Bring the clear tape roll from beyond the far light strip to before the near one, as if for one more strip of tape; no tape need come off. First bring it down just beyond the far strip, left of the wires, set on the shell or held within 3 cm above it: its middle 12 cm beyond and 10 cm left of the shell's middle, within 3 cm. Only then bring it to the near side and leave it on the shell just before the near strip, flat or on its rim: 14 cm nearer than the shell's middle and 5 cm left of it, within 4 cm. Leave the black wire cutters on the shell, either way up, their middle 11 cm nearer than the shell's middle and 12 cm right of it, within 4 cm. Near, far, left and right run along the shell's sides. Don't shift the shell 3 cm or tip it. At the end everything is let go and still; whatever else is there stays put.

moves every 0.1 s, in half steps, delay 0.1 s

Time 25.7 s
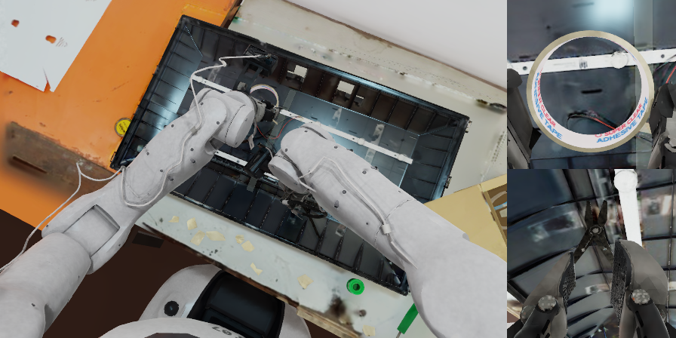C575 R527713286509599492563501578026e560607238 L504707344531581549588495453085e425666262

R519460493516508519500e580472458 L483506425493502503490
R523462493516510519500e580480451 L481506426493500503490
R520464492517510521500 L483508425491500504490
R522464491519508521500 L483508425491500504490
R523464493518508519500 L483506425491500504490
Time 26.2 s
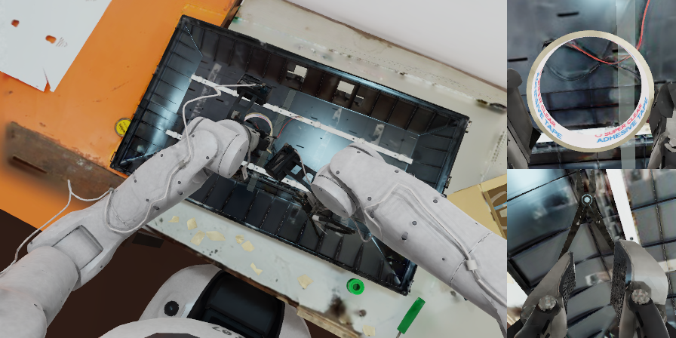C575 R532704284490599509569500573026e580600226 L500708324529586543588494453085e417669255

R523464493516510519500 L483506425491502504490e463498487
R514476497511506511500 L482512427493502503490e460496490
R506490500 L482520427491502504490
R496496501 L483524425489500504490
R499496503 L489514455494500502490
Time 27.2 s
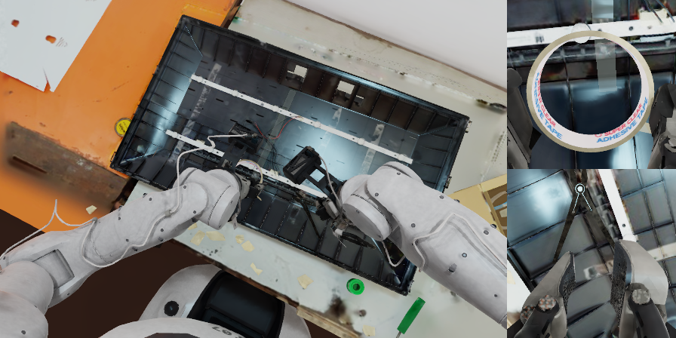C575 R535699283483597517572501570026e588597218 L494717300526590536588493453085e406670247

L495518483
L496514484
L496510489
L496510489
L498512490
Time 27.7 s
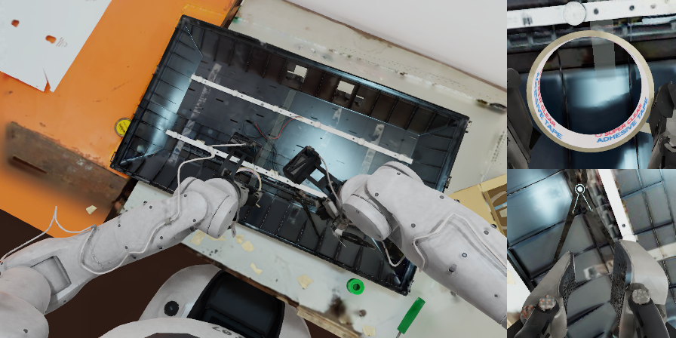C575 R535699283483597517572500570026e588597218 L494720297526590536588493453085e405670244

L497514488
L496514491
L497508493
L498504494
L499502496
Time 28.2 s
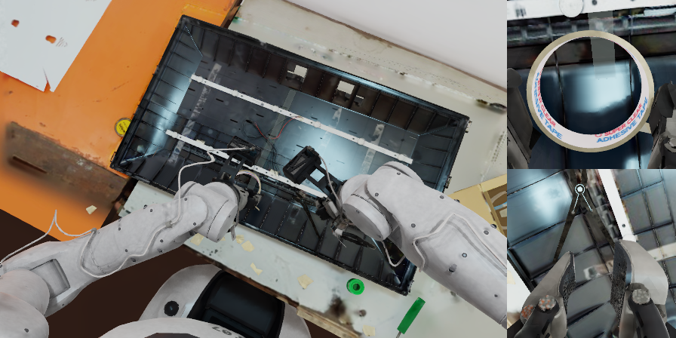C575 R535699283483597517572500570026e588597218 L493722296526590536588493453085e405671243

L499502496
L499502496
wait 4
L500500500498500501525
L500500500498500501525
L501500504500500500521
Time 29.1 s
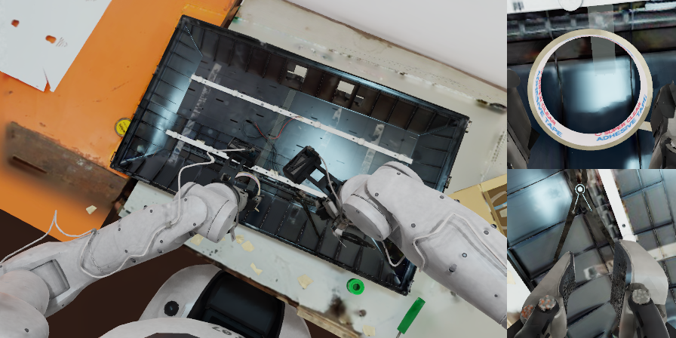C575 R535699283483597517572500570026e588597218 L493722296526590535588493453104e405670243

L501500502500500500505
hold
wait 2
L500452500
L500406500
L506374509
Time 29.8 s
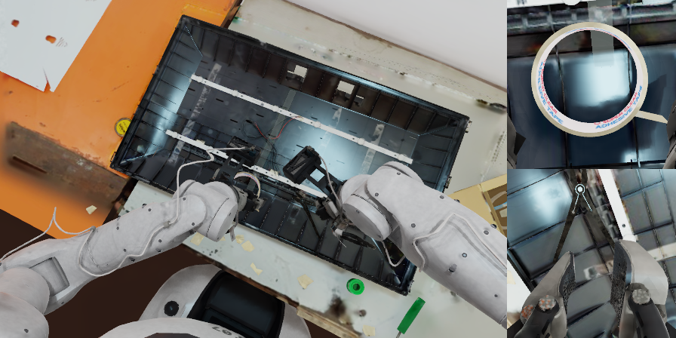C575 R535699283483597517572500570026e588597218 L493717295525591533588493453109e404669247

L503376507
L501422513506502500500e475416617
L498468516509502501500
hold
hold
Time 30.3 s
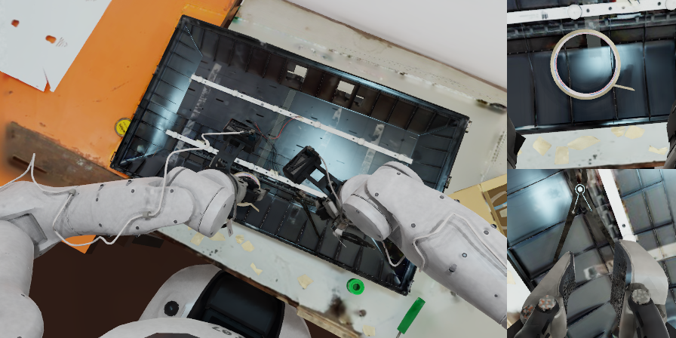C575 R535699283483597517572500570026e588597218 L494698296526590535588492453109e401657267

hold
hold
hold
hold
hold
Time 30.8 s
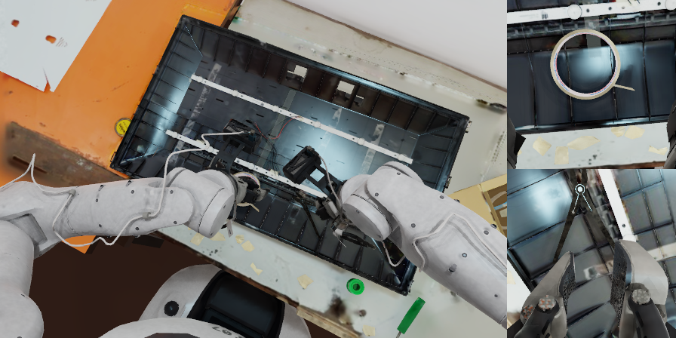C575 R535699283483597517572500570026e588597218 L493698296526590535588492453109e400657267

hold
hold
hold
hold
hold
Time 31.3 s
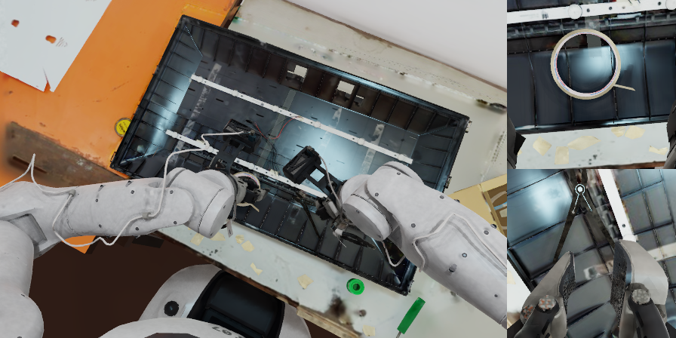C575 R535699283483597517572500570026e588597218 L493698296526590535588492453109e400657267

hold
hold
hold
hold
hold
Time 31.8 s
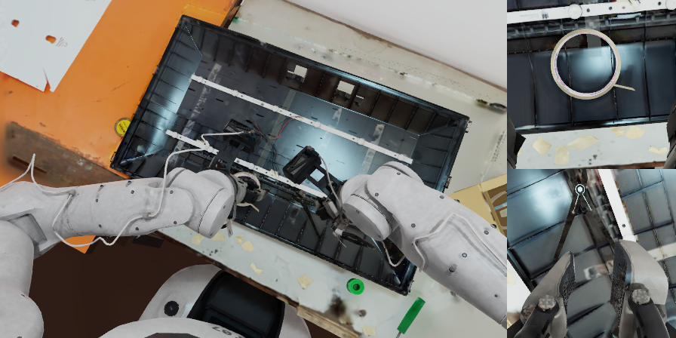C575 R535699283483597517572500570026e588597218 L493698296526590535588492453109e400657267

done
